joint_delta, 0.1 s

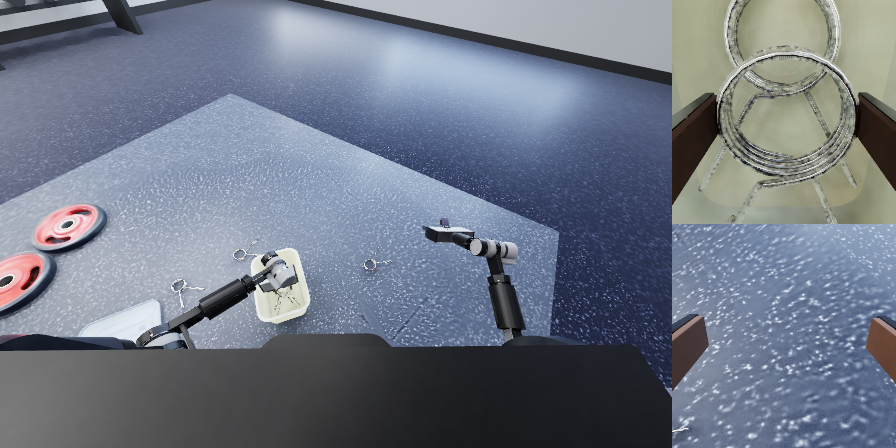R joints 110 -78 -87 -77 17 52 -7, 690 -456 233, 72 2 -69, 1 -100 -2, 74. L joints -99 -100 138 -66 0 79 -67, 485 189 52, 0 0 -100, 31 -95 0, 59. Torso joints 173. Base. Camera 136 -1 1028, 58 -3 -81, -1 -100 3

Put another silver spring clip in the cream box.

L494504509515491485497515 B500500500
